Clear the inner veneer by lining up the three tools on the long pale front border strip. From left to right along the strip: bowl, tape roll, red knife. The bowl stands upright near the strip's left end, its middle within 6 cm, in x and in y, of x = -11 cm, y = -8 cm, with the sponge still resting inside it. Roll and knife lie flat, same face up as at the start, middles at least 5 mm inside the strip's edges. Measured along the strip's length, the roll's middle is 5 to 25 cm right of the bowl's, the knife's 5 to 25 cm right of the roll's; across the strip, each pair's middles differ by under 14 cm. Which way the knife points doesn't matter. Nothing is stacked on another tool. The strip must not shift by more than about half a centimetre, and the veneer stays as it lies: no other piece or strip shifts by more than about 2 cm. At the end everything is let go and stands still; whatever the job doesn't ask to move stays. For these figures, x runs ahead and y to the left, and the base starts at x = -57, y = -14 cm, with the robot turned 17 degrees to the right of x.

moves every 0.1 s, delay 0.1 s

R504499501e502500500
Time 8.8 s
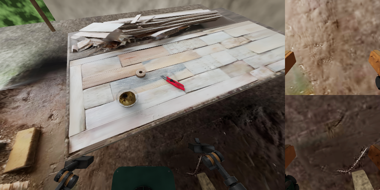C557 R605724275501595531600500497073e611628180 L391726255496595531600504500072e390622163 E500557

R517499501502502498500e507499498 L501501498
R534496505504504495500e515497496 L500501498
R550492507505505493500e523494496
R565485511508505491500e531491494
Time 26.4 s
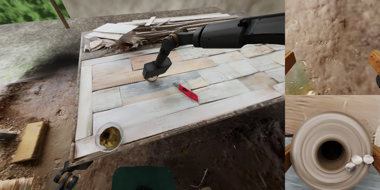C557 R514619360487594531592499540068e577521290 L391730251496596529600505500072e391625161 E500557

R499492501
R499498501
hold
hold
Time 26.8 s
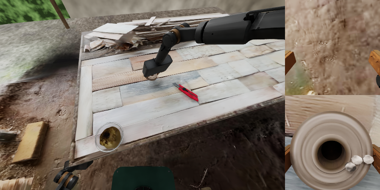C557 R514615360487594531592499540068e577519290 L391730251496596529600505500072e391625161 E500557

R499500497500498500500e502498500
R497501491501495499500e503495499
R494502481501492498500e503491498
R491503472501489498500e504487496
R490504463502485498500e506484495
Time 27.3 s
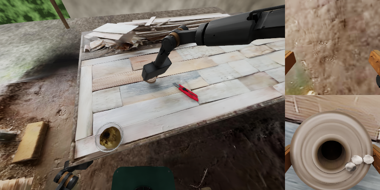C557 R512617354486594530587498548068e579516289 L391730251495596529600505500072e391625161 E500557

R490504454501482498500e507481494
R490504445500481498500e507480493
R493503439500480498500e508479492
R495503432500479499500e508479491
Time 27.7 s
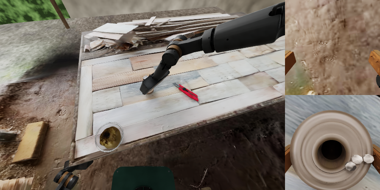C557 R507618333480594527571495570068e581508287 L391730251495596529600505500072e391625161 E500557

R498502429499479500500e509479491
R500500428497480501500e508480491
R503498431497481501500e507482491
R505497438498484501500e506484491
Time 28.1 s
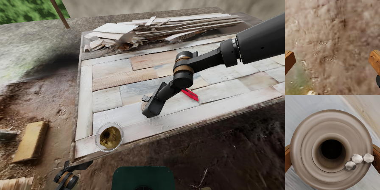C557 R507618303472594518546497589068e585500283 L391730251495596529600505500072e391625161 E500557

R506497446498487501500e505487493
R506497461498490501500e504491495
R504498477498495500500e503495497
R502500492e500498499
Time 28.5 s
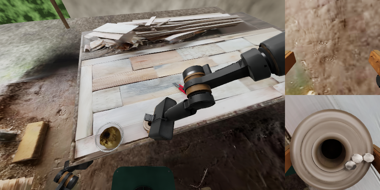C557 R509617282468594509529500596068e587495280 L391730251495596529600505500072e391625161 E500557

hold
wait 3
R500506500
R500511500
R500511499
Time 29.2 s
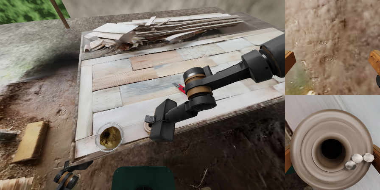C557 R509618282468594509528500596068e586495280 L391730251495596529600505500072e391625161 E500557

R500509499
R500507500
R501506500
R500503500500500500514
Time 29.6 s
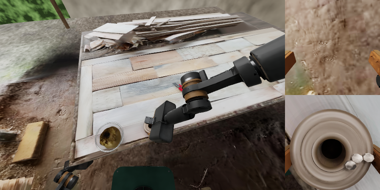C557 R509622282468594509528500596068e584496280 L391730251495596529600505500072e391625161 E500557

R500500500500500500506
R501496500
R503493499
R503490499
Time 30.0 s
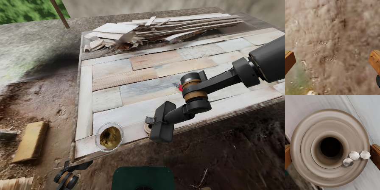C557 R510622282468594509529500596072e584496280 L391730251495596529600505500072e391625161 E500557

R504488499
R504487499
R504488499
R504488499
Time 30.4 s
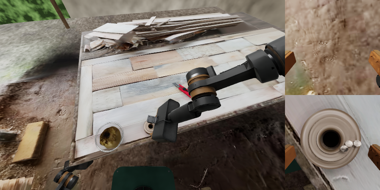C557 R512617281468594509529500596072e588493279 L391730251495596529600505500072e391625161 E500557

R504487499
R502492500
hold
hold
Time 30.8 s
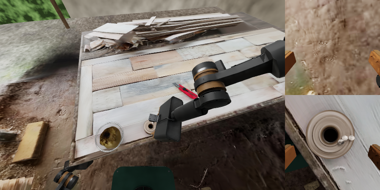C557 R513613281468594510529500596072e592491278 L391730251495596529600505500072e391625161 E500557

hold
R503501509501501499500e503502502
R513501534502506497500e510507506
R528501562501512493500e520512510
R546502579500516490500e527517512
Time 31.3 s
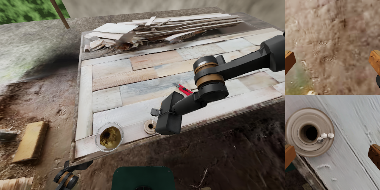C557 R518613291473595513534497594072e596493280 L391730251495596529600505500072e391625161 E500557

R563503583497519489500e532521513
R575504575494520489500e534523512
R579504560491520490500e533523510
R574504542489517493500e529522507
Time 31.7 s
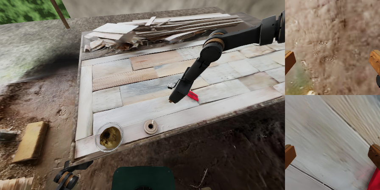C557 R546614324494599511558494582072e608501285 L391730251495596529600505500072e391625161 E500557

R559502527491514496500e524517504
R535502513494508497500e514510502
R513501505498503499500e504504501
R502500502
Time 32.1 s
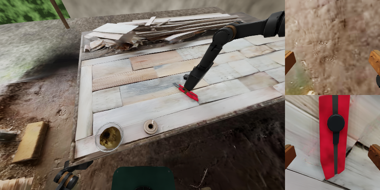C557 R567615334501600500570499571072e617508287 L391730251495596529600505500072e390625161 E500557

hold
hold
hold
R501506499500500500483
R502511499500500500483
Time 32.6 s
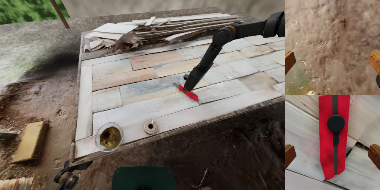C557 R566615334501600500570499571068e617508287 L391730251495596529600505500072e390625161 E500557

R502512499500500500491
R501512499
R501508499
R501507500
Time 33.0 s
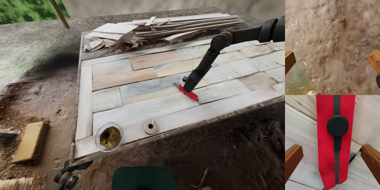C557 R567620334500600500570500571057e617510288 L391730251495596529600505500072e390625161 E500557

R500508501
R500505500
R500504499
R500505500
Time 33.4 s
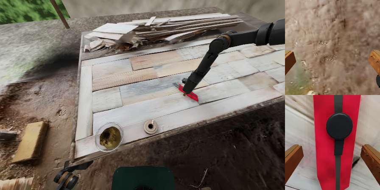C557 R567622333500600500570500571057e617512288 L391730251495596529600505500072e390625161 E500557

R500503500500500500474
R500500500500500500474
R500500500500500500483
R500500500500500500494
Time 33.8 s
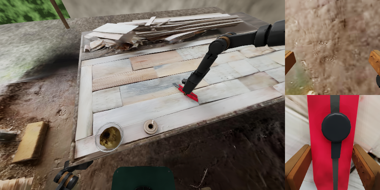C557 R567623333500600500570500571037e617512289 L391730251495596529600505500072e390625161 E500557

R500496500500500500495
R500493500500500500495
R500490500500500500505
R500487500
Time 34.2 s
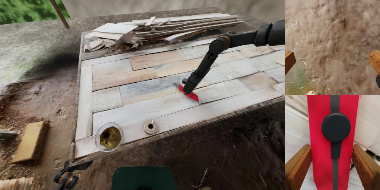C557 R567622333501600500570500571036e617511288 L391730251495596529600505500072e390625161 E500557

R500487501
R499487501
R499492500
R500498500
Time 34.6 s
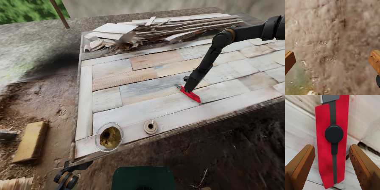C557 R568617333501600500570499571033e617509287 L391730251495596529600505500072e390625161 E500557

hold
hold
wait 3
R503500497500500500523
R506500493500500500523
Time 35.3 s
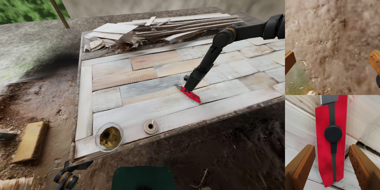C557 R568617333501600500570499571037e618508287 L391730251495596529600505500072e390625161 E500557

R505504494500499500515
R503508496
R502510497
R501511499
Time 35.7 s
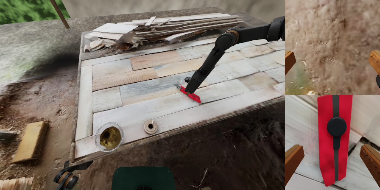C557 R569618331500600501570500572056e620508286 L391730251495596529600505500072e390625161 E500557

R500506500
R500505500
R500507500
R500507500
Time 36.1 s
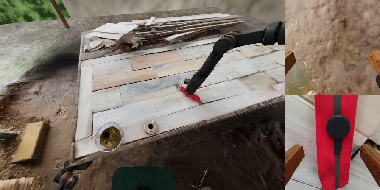C557 R569621331500600500570500572056e620510287 L391730251495596529600505500072e390625161 E500557

R500505500
R500502500500500500472
R501500500500500500472
R500500500500500500481
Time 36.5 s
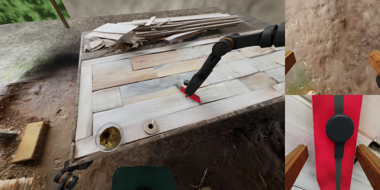C557 R569623331500600500570500572042e620511288 L391730251495596529600505500072e390625161 E500557

R500501500500500500492
R500497500500500500492
R500493500500500500492
R500489500
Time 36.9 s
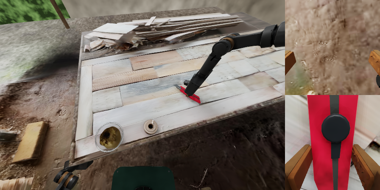C557 R569623331500600500570500572036e620510287 L391730251495596529600505500072e390625161 E500557

R500487500
R500487501
R500487501
R500493500
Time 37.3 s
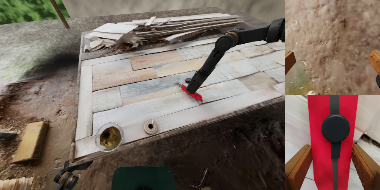C557 R570618331501600500570499572036e620508286 L391730251495596529600505500072e390625161 E500557

hold
hold
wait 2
R497501492499493499490e500500500
R491504472498477499490e502500499
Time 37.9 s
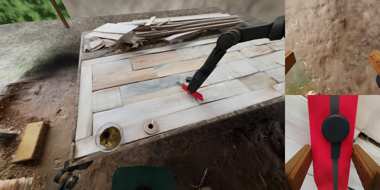C557 R570617330501600500568499573036e620507286 L391730251495596529600505500072e390625161 E500557

R484507451498460499490e505499498
R480505439499449500490e507498498
R479501437500447501490e507498497
R483497446500455502490e506498498
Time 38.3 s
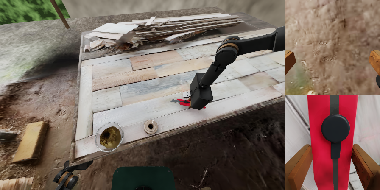C557 R563619309503600499511501599036e622507285 L391730251495596529600505500072e390625161 E500557

R489497464500472502490e504499498
R496499486500490501490e502500499
R499500497
hold
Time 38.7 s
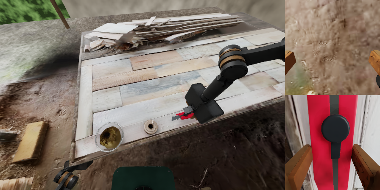C557 R559618296501600499475501597036e624506285 L391730251495596529600505500072e390625161 E500557

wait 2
R500504500
R500509501
R500506500
R500505500
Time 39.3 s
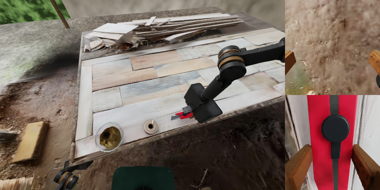C557 R558619297500600500475500597036e624507285 L391730251495596529600505500072e390625161 E500557

R500506500
R500505500
R500504500
R500502500500500500538
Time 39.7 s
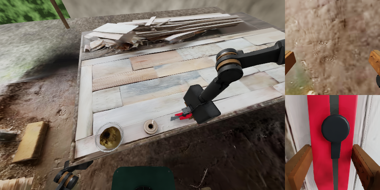C557 R558621297500600500475500597036e623508286 L391730251495596529600505500072e390625161 E500557

R500500500500500500538
R500496500500500500529
R500492500500500500517
R500488500500500500506
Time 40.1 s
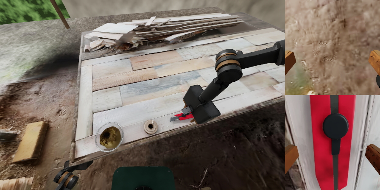C557 R559621297500600500475501597070e623508285 L391730251495596529600505500072e390625161 E500557

R500487500
R500487501
R500487501
R500492500
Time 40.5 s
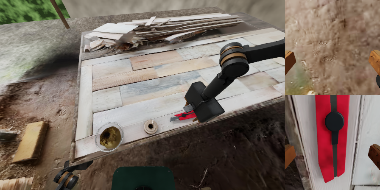C557 R559616297501600499476501597073e624506284 L391730251495596529600505500072e390625161 E500557

hold
hold
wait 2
R511486505e510493493
R534456514501500499500e534481476
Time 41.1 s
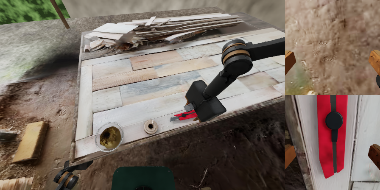C557 R560614297501600499475501597073e627504282 L391730251495596529600505500072e390625161 E500557

R549434515e550476462
R540445509501501501500e542482465
R518476504e519493483
R503495502
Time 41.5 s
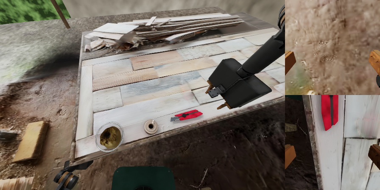C557 R576592302501600501476499597073e641496271 L391730251496596529600505500072e390625161 E500557

R499500500
hold
hold
hold
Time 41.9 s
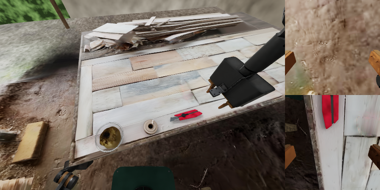C557 R576591302501600501476499597073e642496270 L391730251495596529600505500072e390625161 E500557

hold
hold
hold
hold
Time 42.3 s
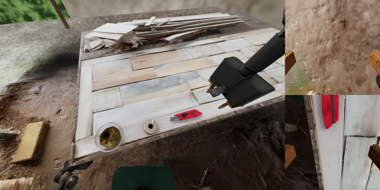C557 R576591302501600501476499597073e642496270 L391730251495596529600505500072e390625161 E500557

hold
hold
hold
hold
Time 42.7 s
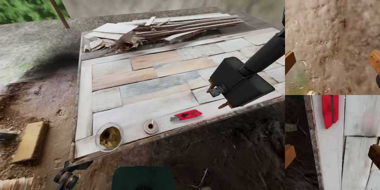C557 R576592302501600501475499597073e642496270 L391730251495596529600505500072e390625161 E500557

done
